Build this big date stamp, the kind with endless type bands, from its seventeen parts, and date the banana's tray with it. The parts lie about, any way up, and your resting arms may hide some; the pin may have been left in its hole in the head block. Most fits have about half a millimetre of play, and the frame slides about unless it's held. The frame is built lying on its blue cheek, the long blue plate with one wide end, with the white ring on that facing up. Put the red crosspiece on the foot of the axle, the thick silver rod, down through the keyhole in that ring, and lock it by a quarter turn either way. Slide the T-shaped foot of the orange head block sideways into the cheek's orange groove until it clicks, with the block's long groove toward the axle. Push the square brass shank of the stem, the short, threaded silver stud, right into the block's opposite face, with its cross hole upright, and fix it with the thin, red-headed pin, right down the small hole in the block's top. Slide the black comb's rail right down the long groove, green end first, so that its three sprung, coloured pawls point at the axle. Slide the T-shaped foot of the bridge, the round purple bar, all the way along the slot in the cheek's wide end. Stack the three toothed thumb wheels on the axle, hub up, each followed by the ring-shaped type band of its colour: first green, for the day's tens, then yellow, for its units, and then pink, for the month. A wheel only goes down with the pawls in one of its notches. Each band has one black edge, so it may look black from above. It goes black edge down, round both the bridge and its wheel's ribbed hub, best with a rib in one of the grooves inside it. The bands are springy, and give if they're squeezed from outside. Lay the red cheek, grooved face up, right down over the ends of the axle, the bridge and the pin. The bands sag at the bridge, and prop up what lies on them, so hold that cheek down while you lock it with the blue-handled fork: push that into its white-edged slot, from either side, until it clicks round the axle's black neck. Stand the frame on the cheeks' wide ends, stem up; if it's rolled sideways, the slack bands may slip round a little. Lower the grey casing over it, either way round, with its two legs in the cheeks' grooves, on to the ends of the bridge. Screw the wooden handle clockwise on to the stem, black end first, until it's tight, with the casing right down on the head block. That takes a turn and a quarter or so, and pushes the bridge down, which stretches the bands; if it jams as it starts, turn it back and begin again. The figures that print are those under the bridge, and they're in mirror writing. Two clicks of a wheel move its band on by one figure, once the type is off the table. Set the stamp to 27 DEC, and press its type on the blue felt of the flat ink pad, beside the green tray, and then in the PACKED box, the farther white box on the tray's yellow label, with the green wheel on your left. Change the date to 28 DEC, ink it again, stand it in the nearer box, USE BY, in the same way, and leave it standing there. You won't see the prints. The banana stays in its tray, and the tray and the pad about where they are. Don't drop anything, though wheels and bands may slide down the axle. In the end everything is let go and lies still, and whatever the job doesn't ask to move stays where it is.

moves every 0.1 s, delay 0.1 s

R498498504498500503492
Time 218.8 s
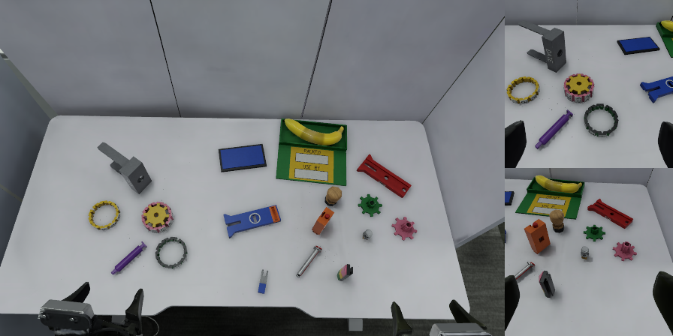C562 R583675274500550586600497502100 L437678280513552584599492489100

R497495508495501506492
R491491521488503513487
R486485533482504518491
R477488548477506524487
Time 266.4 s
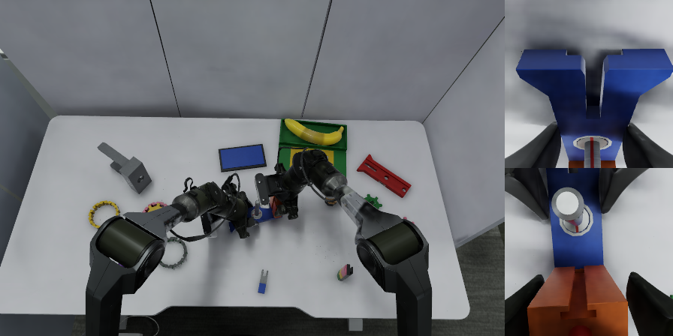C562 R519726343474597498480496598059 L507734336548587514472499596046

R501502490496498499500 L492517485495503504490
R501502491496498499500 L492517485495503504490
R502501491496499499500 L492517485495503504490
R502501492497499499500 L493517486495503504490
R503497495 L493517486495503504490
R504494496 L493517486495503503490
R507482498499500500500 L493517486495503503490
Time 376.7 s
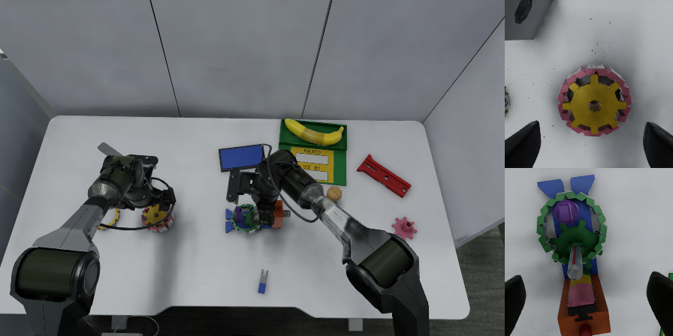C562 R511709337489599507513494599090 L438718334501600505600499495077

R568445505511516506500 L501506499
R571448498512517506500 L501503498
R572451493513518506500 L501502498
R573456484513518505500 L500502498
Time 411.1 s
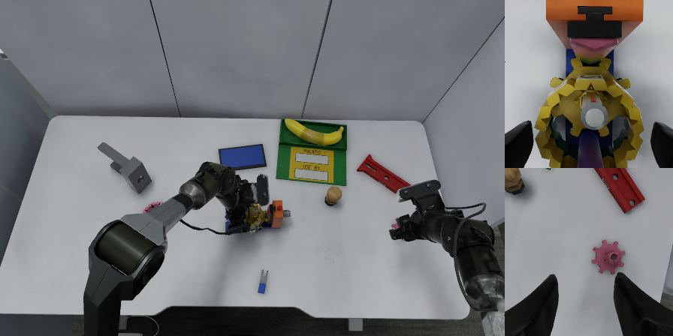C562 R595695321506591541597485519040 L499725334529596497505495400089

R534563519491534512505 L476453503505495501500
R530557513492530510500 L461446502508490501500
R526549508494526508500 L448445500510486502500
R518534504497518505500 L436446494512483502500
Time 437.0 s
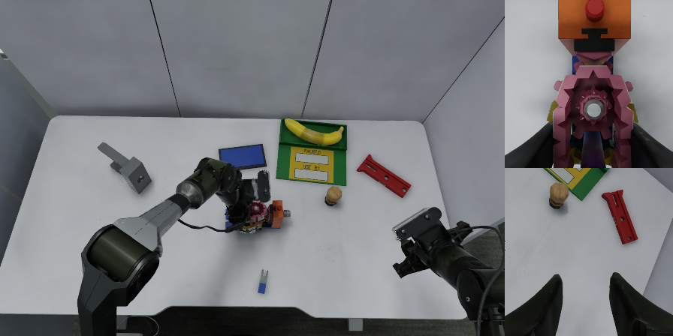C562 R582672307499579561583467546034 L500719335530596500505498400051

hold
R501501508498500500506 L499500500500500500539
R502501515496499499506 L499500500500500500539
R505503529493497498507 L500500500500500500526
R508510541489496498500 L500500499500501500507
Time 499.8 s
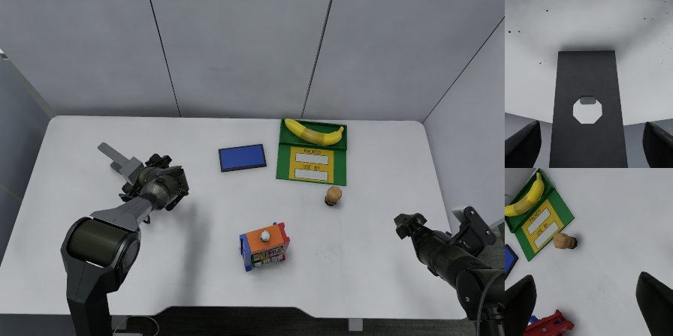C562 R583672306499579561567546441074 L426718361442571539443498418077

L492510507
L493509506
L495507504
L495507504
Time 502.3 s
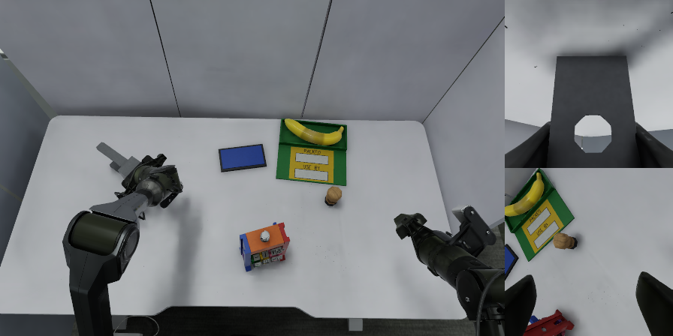C562 R583672306499579561567546441074 L422723364443572540443501418053

L519450501509495490490
L536446498513491480490
L552447495515488472490
L566450490513487465490
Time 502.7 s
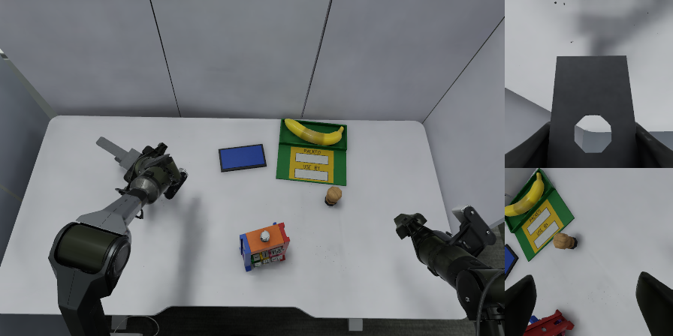C562 R583672306499579561567546441074 L431708365455578544453521415053

L574453485511486461490
L579455479508487459490
L581456475505489458490
L582456470502491458490
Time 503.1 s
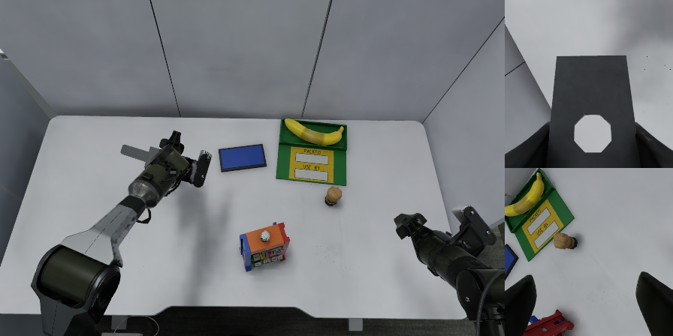C562 R583672306499579561567546441074 L452697360481586547478543412053

L582455467499492457490
L580454461496494458490
L578454456493496459490
L574453449490497460490
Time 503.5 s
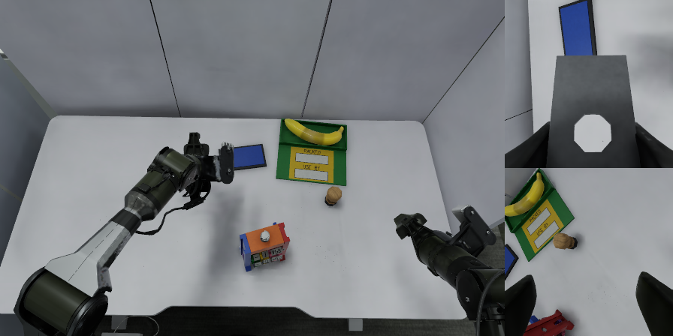C562 R583672306499579561567546441074 L480685348522587544510542410053

L570453444488498461490
L562456440486499463490
L556461438484500466490
L543472442483501473490
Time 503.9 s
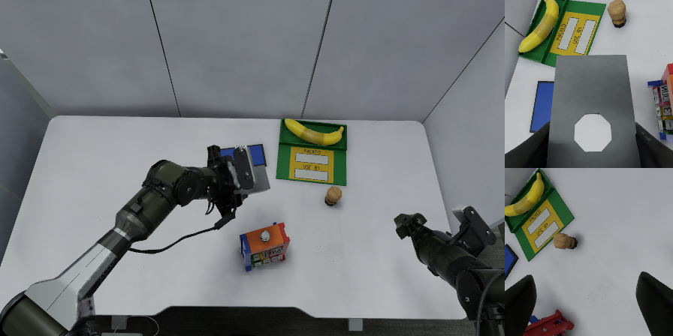C562 R583672306499579561567546441074 L498674333550580534526524406053

L533481448484501478490
L522491460488501486490
L515498470491501491490
L510501482496501494490
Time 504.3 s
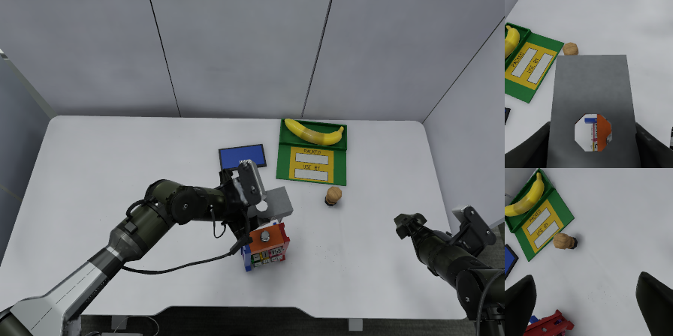C562 R583672306499579561567546441074 L508672318565573521529501404053

L507502489499501496490
L505499492501501497490
L504496494502502498490
L503495494502502498490
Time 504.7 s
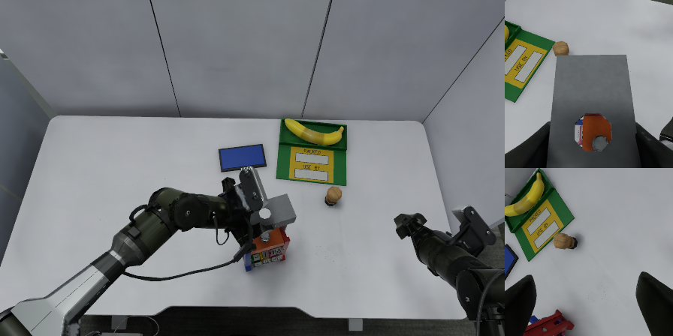C562 R583672306499579561567546441074 L509674315567572520531497405053

L502495494501502498490
L502495494
L502495493
L502495494
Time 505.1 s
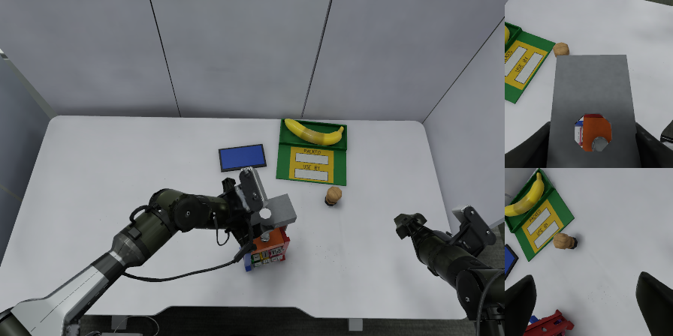C562 R583672306499579561567546441074 L509674315567571520531497405053

L502495495
L502495496
L501497497
L500499498
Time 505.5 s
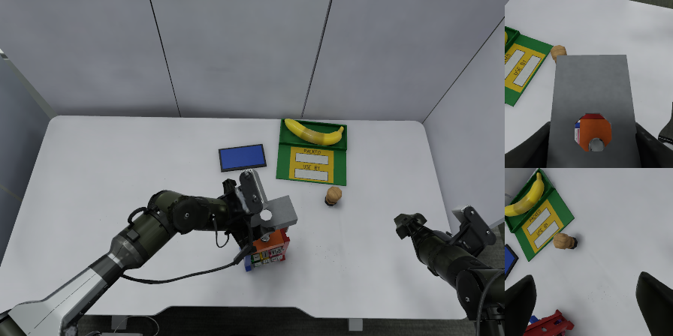C562 R583672306499579561567546441074 L510673314569570519529498404053

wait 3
L501501498
L503501496
L503503497
L502504499
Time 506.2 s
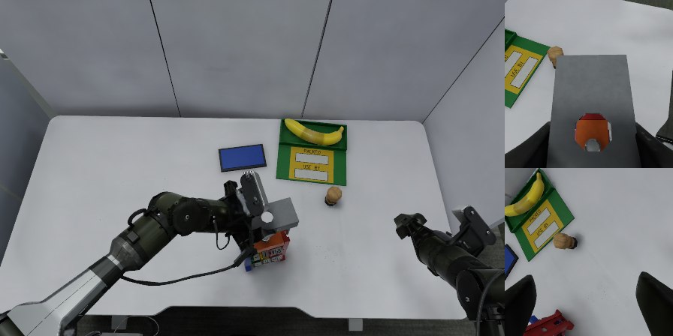C562 R583672306499579561567546441074 L511673313569570518528497404053

L500505502
L500505503
L500505503
L500506503
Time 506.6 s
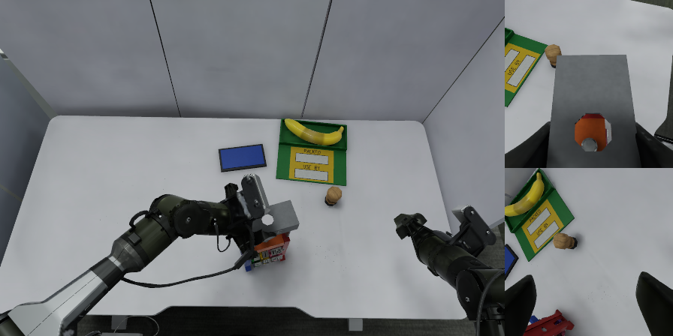C562 R583672306499579561567546441074 L511674312569570518529497404053

L500509503
L500510503
L500510503
L500511503
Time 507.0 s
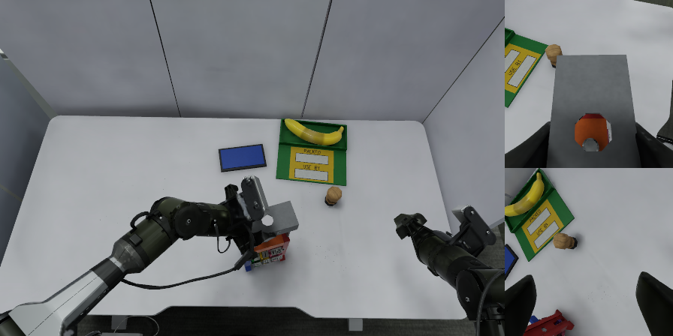C562 R583672306499579561567546441074 L511676312569570519528498404053

L500512502
L500512502
L500513503
L500514503
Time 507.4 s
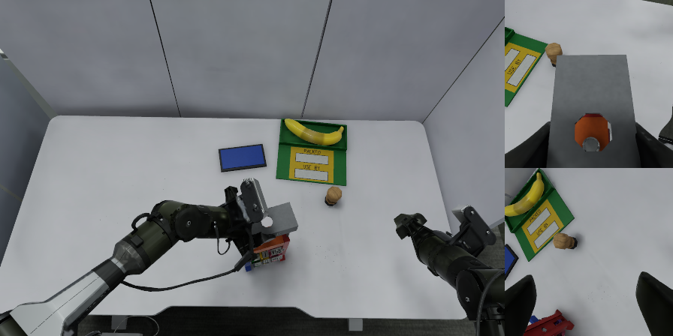C562 R583672306499579561567546441074 L511678312569569519528498404053

L500513503
L500514503
L500514503
L500514502
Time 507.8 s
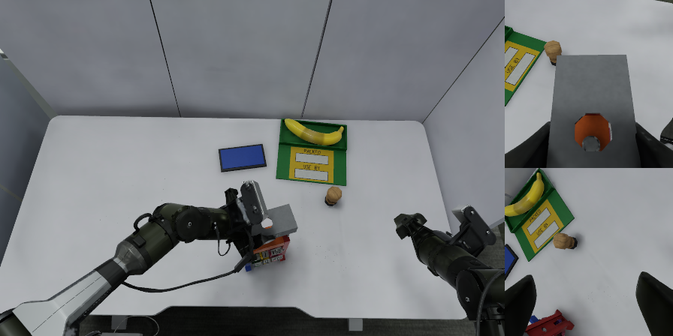C562 R583672306499579561567546441074 L511680312570569519528498404053

L500500500500500500490
L500500500
hold
hold
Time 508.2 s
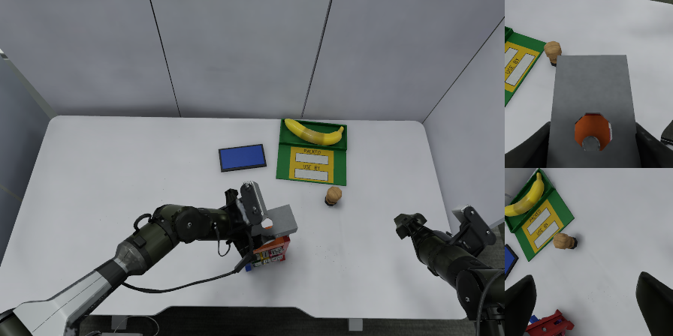C562 R583672306499579561567546441074 L511681312570569519528498404053

L500503500
L500506500
L500508500
L500510500
L500512500
L500514501
L500516501
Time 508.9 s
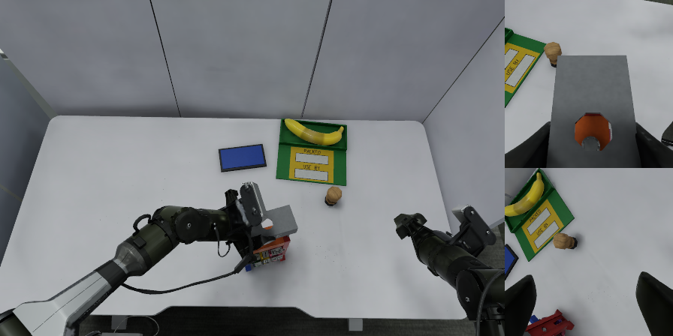C562 R583672306499579561567546441074 L511681312571568520528499404053

L499517501
L499518501
L500500500500500500490
L500500500
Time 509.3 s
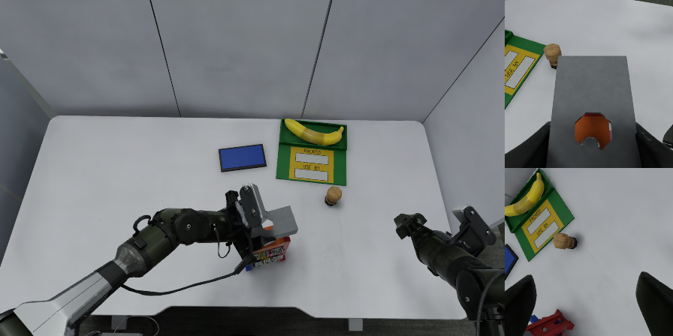C562 R583672306499579561567546441074 L511682312571567520528499404053

hold
hold
L500503501498500501506
L501503503497500501500
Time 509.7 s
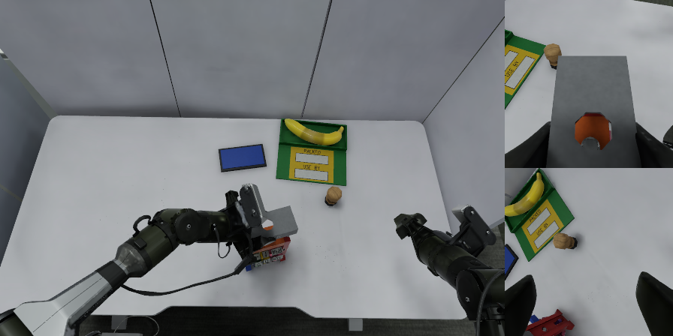C562 R583672306499579561567546441074 L511682312571567520528499404053

L501505503
L501508502
L500510502
L500512502
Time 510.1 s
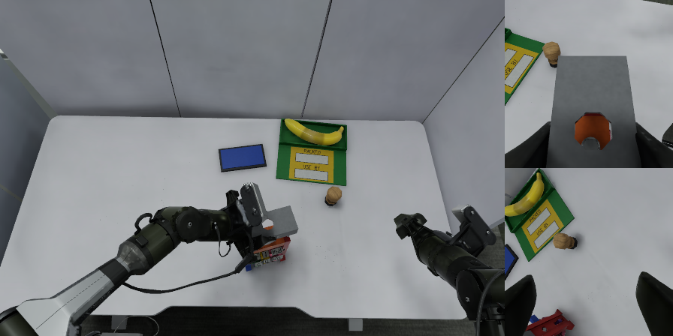C562 R583672306499579561567546441074 L511683313571568519528498404053

L500512502
L500513502
L500513502
L500513501
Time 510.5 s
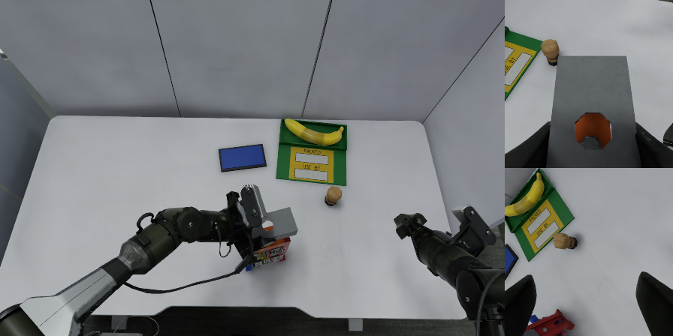C562 R583672306499579561567546441074 L512685313571568519527498404053

L500513502
L500514502
L500513502
L500513502
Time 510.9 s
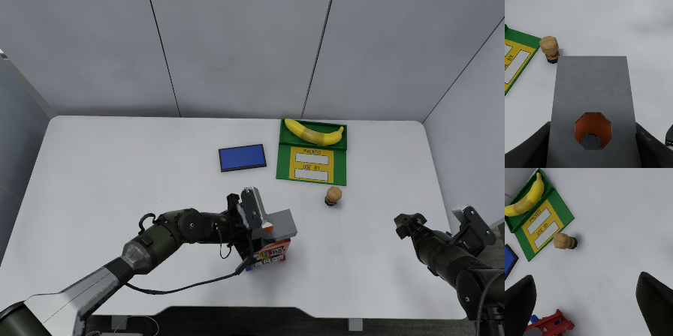C562 R583672306499579561567546441074 L512687313571568519527498404053

L500513501
L499513501
L499513501
L500513501
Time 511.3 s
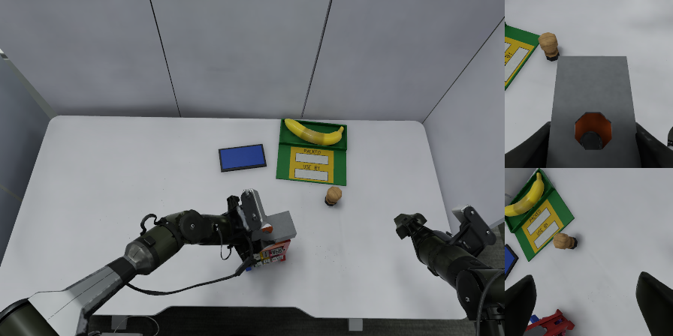C562 R583672306499579561567546441074 L512690313571568519527498404053

L500513501
L499516501
L499516501
L499514501
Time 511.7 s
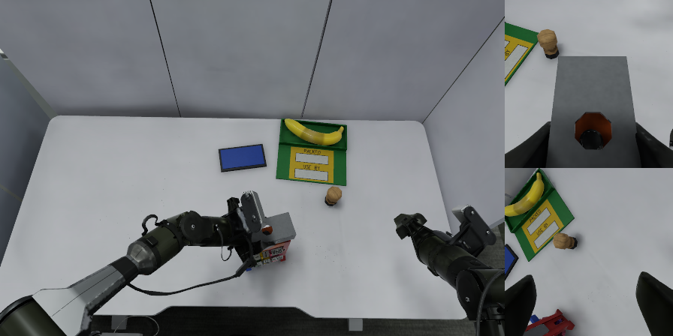C562 R583672306499579561567546441074 L512693313571567519528498404053

L499513501
L499514501
L499514501
L499514501
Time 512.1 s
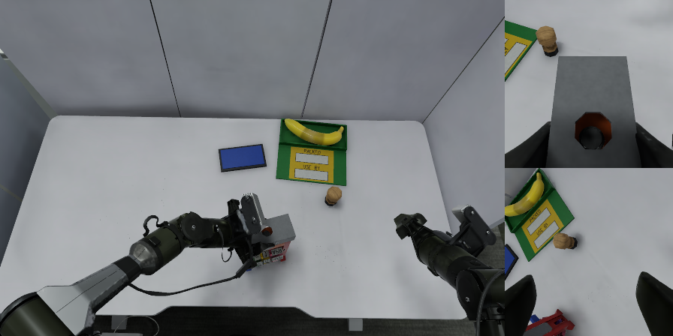C562 R583672306499579561567546441074 L512695313571567519528498404053

L499514501
L499513501
L499514500
L499514500
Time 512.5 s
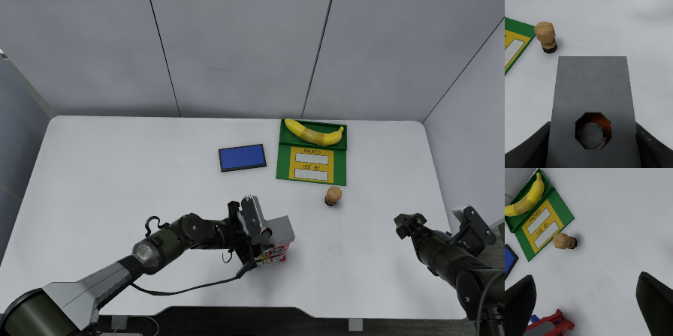C562 R583672306499579561567546441074 L512698313571567519528498404053

L499513500
L499514500
L499514501
L499514501
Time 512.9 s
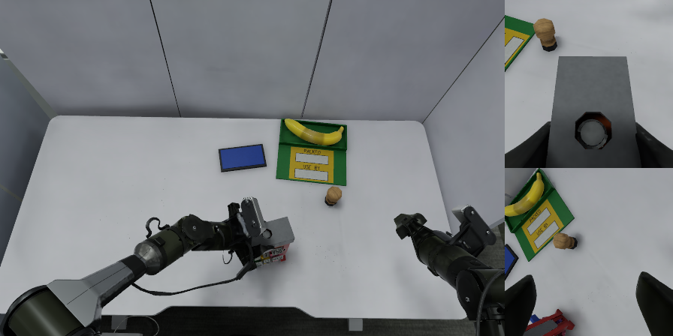C562 R583672306499579561567546441074 L512700313572567519528498404053

L498516500
L498515501
L498514501
L498511501
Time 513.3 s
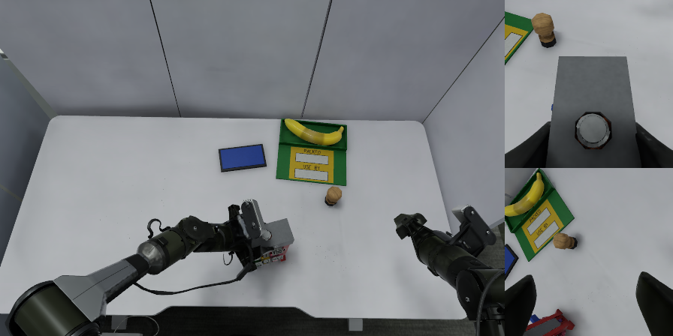C562 R583672306499579561567546441074 L512703313572567519528498404053

L498508501
L498507501
L498507501
L498507501
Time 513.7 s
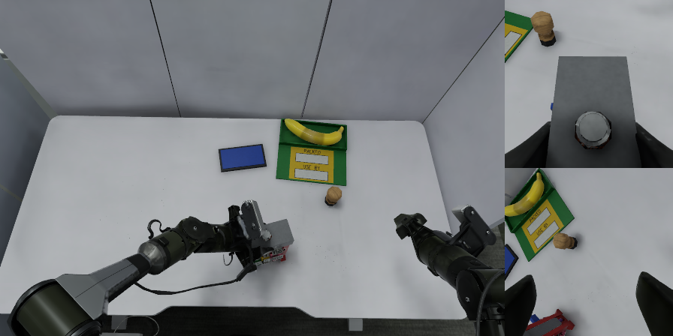C562 R583672306499579561567546441074 L512704313572567519528498404053

L498507501
L498506500
L498504500
L498503500
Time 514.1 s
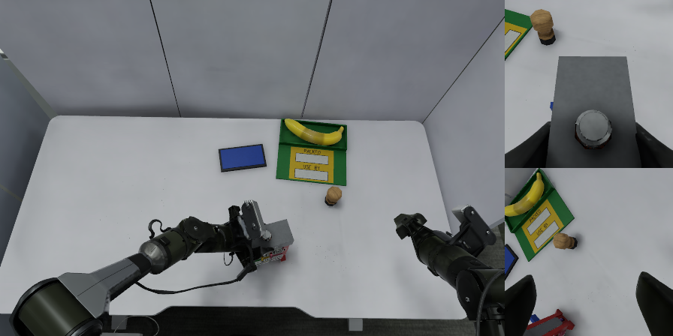C562 R583672306499579561567546441074 L512704313571567519528497404053

L498503500
L498503500
L498503500
L499502499
L499502499
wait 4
R498502504499496499500 L500501500500500500514
R495504508499493498500 L500501500500500500514
R488508516498485495500 L501499500500501500509
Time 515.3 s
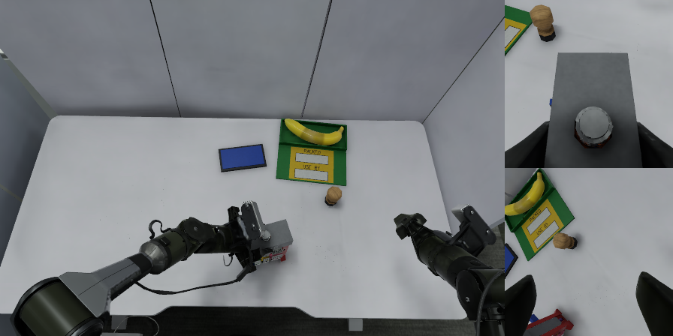C562 R583672306499579561569545443074 L511706313570569519528497404061

R484512524498480493500 L502494501
R479519535498471490496 L500491501
R474524542499464488500 L498488499
R472530546501460487495 L489480496
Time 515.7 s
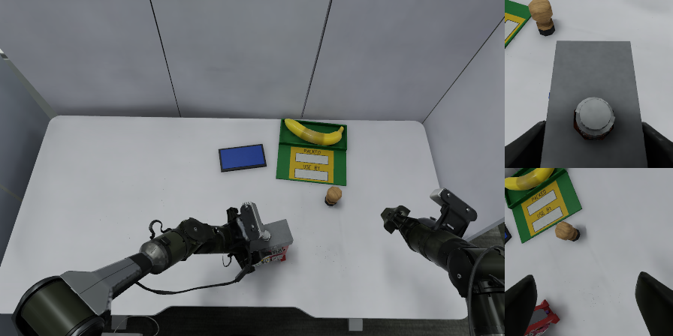C562 R579677314492582556584536460072 L510707313570569518528497404066

R472533547502460487500 L482472493
R476534543503463488500 L473466489
R478533540504467489500 L467465486
R480538538505467489500 L461476489500498504500
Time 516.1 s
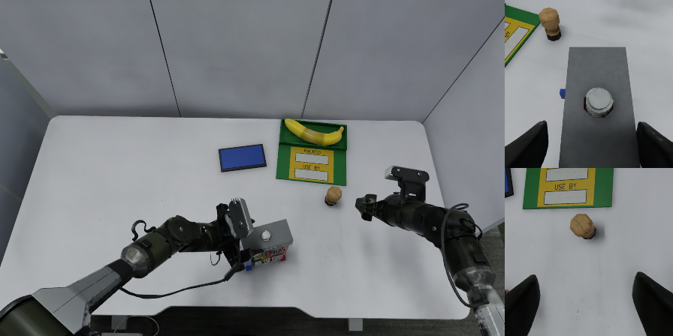C562 R571689329480585548597523500068 L504698312571568520529498404066

R481543538506467489500 L457488493501495508500
R484546535506468489495 L447509503503488515500
R486545531506471490495 L439524511506483521500
R490537524505477492500 L433527519513479522505
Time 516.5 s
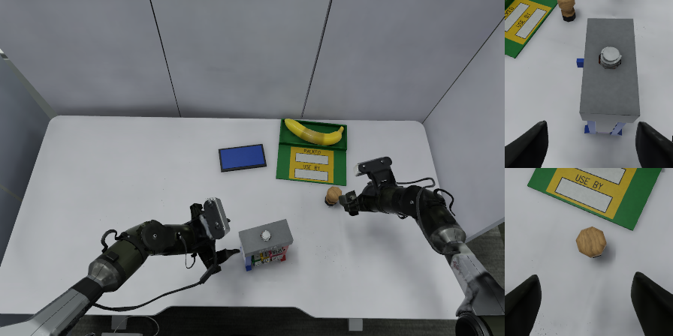C562 R565705341473587542591509541064 L486697311559576527538504407066

R492529518504483494500 L430523528520477520505
R495520512503489496500 L436513531527480515500
R496514509503493497500 L445505533532483510500
R498508506502496499500 L461503531531490506500
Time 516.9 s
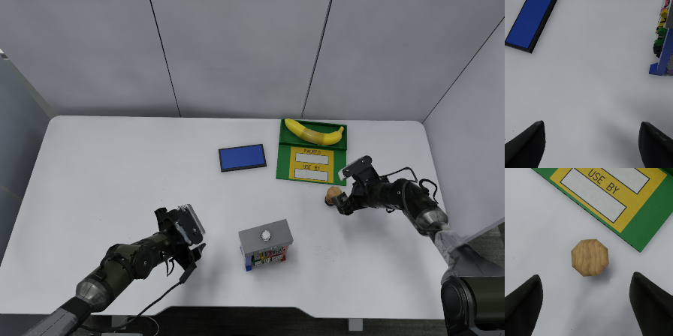C562 R563713345471587539583502556064 L464705320534576556553534422070

R498504504 L473503529529494503500
R499501503 L498508520520502496505
R500501502 L518513512512509490505
R500501502 L539516498502516482500
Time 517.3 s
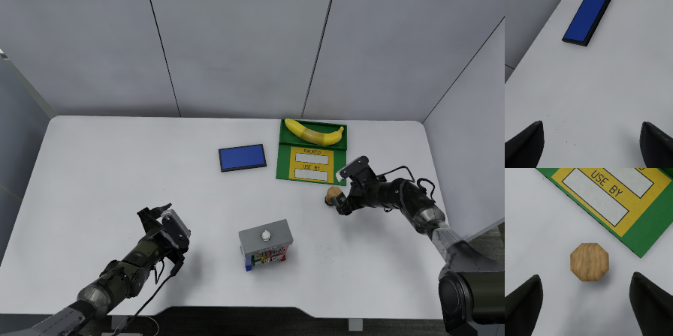C562 R563714346471587539581501558064 L458708327530562573556550434073

R500501501 L552518488495521478500
L558518475488524475500
L560517466483525474500
L552512463481523476505
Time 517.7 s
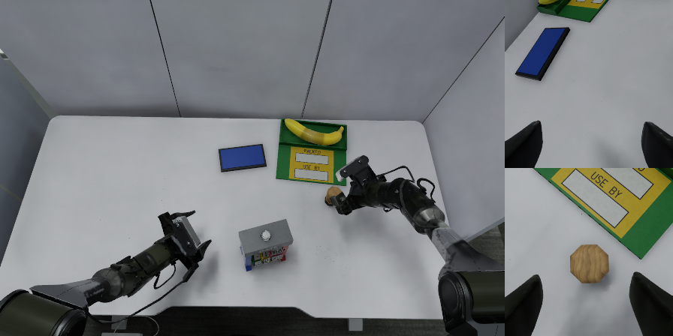C562 R563714346470587540582502558064 L473716322557557559550533420075

L544507464482521479505
L533502471485517484500
L525499475488514487500
L516497483492510491500
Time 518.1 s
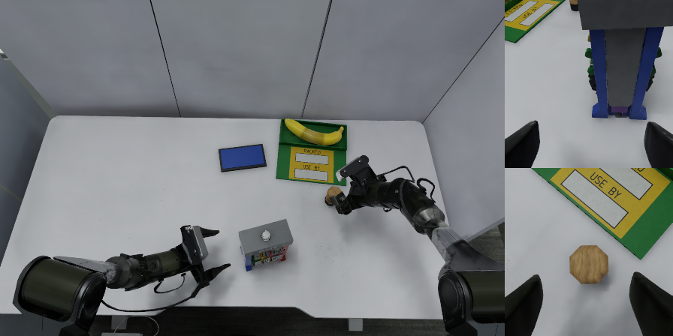C562 R563714346470587540582502557064 L486721310578554533535506407079

L511497489495507493500
L507496495498504495500
L505496498499502497500
L504496500
